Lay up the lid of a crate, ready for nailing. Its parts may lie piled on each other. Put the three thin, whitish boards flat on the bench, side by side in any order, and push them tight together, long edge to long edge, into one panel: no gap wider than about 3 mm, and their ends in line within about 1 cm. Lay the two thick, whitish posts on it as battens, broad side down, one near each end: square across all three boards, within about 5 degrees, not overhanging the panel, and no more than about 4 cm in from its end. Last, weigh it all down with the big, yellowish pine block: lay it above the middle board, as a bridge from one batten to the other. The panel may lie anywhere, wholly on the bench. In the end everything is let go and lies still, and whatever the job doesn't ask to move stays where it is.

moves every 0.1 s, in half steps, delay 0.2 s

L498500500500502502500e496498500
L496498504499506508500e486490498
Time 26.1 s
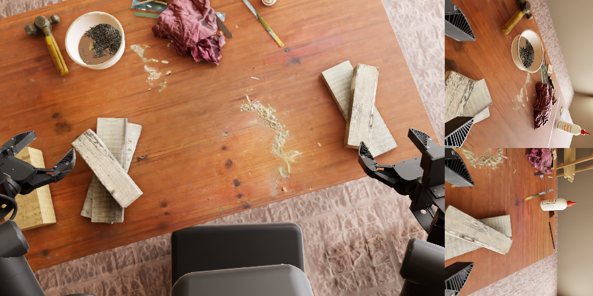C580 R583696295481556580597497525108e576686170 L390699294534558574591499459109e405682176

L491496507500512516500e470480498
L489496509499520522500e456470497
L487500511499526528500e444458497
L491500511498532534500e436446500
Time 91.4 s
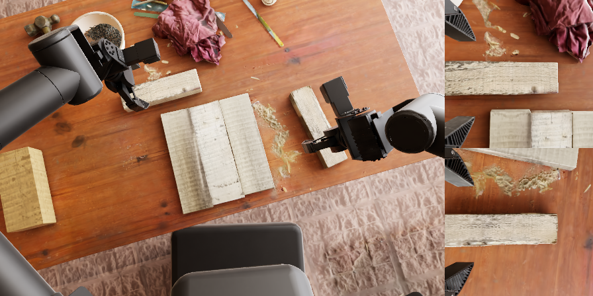C580 R557722297490598519592502540108e613610243 L436722331520598506526500403108e396617260

R506500501
R506500501
R506500501
R504500500
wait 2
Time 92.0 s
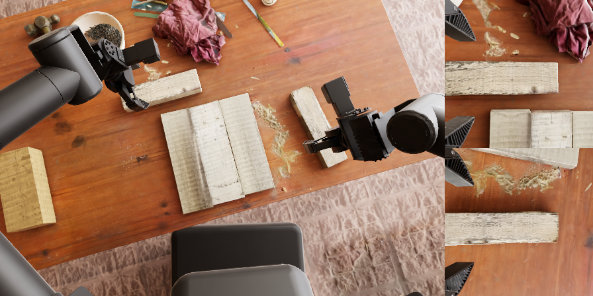C580 R558722296490598519592501539108e613610243 L436722331520598506526500403108e396617260

hold
L510504501500500500480
L520508504500500500480
L535520508500500500483
L543530511498498500492
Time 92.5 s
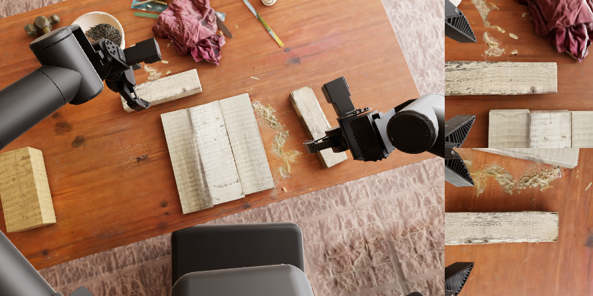C580 R558722297491598519592501539108e613610243 L436722331520598506526500403105e396617260

L533530508
L517524506
L510524503
L510524501
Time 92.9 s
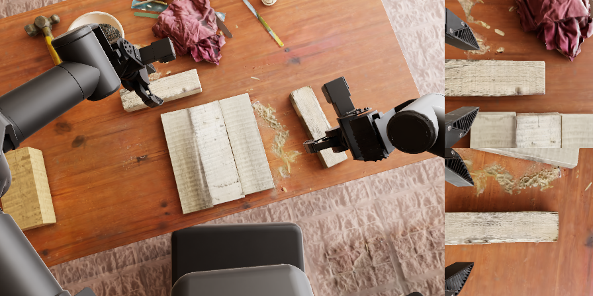C580 R558722297491598519592501539108e613610243 L443727333520598505526500403088e403620264

L506526499
L502528500
L502526498
L500524498
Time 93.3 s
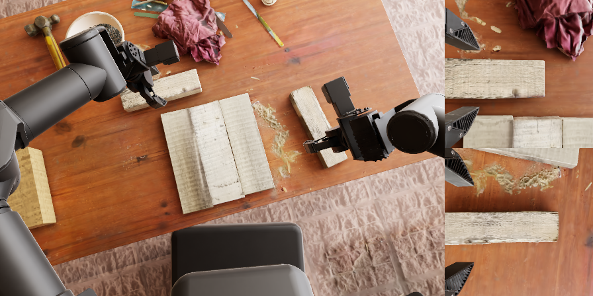C580 R558722297491598519592501539108e613610243 L445730334520598505526500403088e404623265

L500516498500500502460
L498508498500500502460
L498504498500500500460
L496502498500500500460
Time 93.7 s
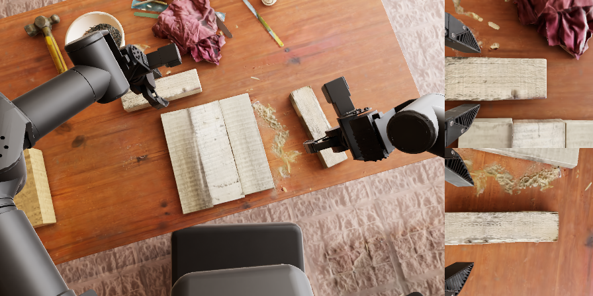C580 R558722297491598519592501539108e613610243 L445734334520598505526500403072e406625266

L496502498500500500460
L498504498500500500460
L498488500
L498472500
